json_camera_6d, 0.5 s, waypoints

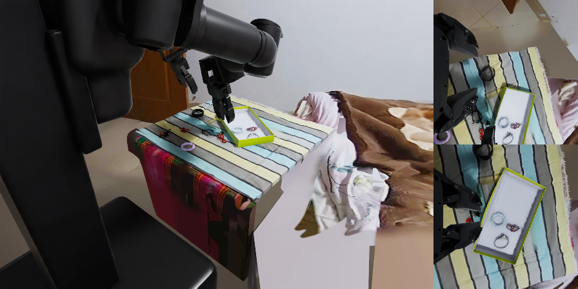R 36 -104 1191, 21 78 60, 60 38 -70, 28. L -117 -236 1308, 30 70 65, 50 47 -73, 78. Camera 622, 0 -84 -54
{"right": {"position": [0.036, -0.104, 1.191], "rotation": [0.774, -0.502, 0.386, 0.599, 0.383, -0.703], "gripper": 0.028}, "left": {"position": [-0.117, -0.236, 1.308], "rotation": [0.811, -0.546, 0.212, 0.504, 0.465, -0.728], "gripper": 0.078}}

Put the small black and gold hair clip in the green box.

{"right": {"position": [0.006, -0.092, 1.191], "rotation": [0.777, -0.503, 0.379, 0.585, 0.352, -0.731], "gripper": 0.028}, "left": {"position": [-0.116, -0.236, 1.308], "rotation": [0.810, -0.546, 0.212, 0.504, 0.465, -0.728], "gripper": 0.077}}
